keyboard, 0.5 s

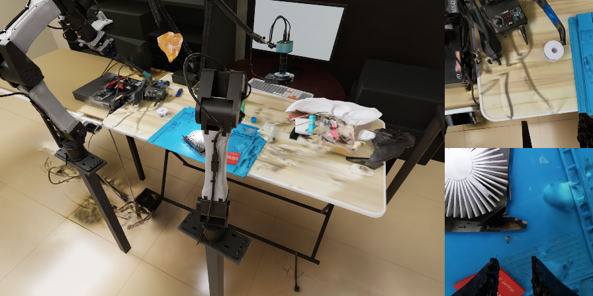R 13 609 792, -17 95 27, 73 -6 68, 27. L -442 385 978, 26 87 42, 84 1 -54, 94. Camera 702, 0 66 75, 100 0 0

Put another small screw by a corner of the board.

R> d18 f59 s43 k8 e15 l5
